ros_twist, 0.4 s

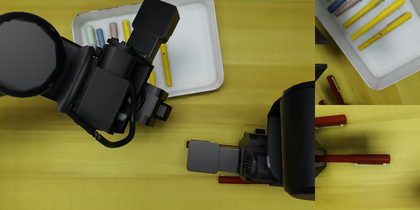R 224 -159 15, 0 1 -100, 100 -9 0, 12. L 308 22 106, -10 -22 -97, -40 -88 24, 32. Camera 300 2 698, 2 2 -100, 0 -100 -2

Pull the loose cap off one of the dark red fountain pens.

right_twist: {linear: {x: 0.000, y: -0.001, z: 0.000}, angular: {x: 0.00, y: 0.00, z: 0.00}}
right_gripper: {position: 0.000}
left_twist: {linear: {x: -0.060, y: 0.033, z: 0.001}, angular: {x: -0.21, y: 0.13, z: -0.61}}
left_gripper: {position: 0.032}
